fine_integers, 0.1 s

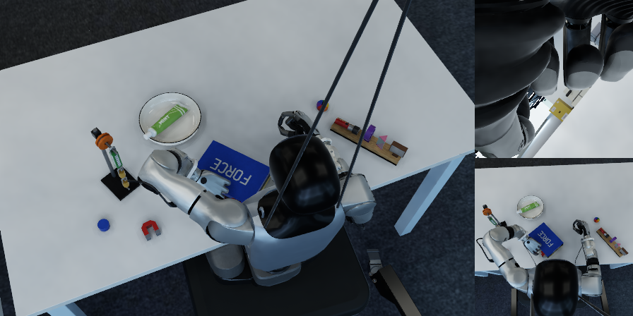R 350 -101 73, 29 95 -6, 88 -24 41, 0, tips -42 85 123, -38 98 122, -32 75 77, -47 78 73, -57 80 60. L 198 131 31, 3 6 -100, -70 -71 -6, 59, tips 9 62 135, 7 136 131, 14 82 77, 29 84 75, 42 84 66. Camera -418 243 1305, 49 -14 -86, -28 -96 0
35030,-10076,7297,-12854,-14615,-16760,0,-4208,8484,12262,-3803,9816,12238,-3246,7507,7729,-4720,7789,7305,-5688,8048,5972,19773,13083,3080,-28459,11634,-117,5902,864,6193,13527,665,13571,13096,1395,8184,7660,2910,8392,7472,4239,8441,6619

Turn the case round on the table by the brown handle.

34114,-9883,8021,-12266,-16740,-15211,0,-4208,8484,12262,-3803,9814,12237,-3246,7507,7729,-4720,7789,7305,-5689,8048,5973,19447,12002,3075,-29432,9110,-310,1615,856,6169,13530,664,13572,13096,1395,8183,7660,2910,8392,7472,4239,8441,6621
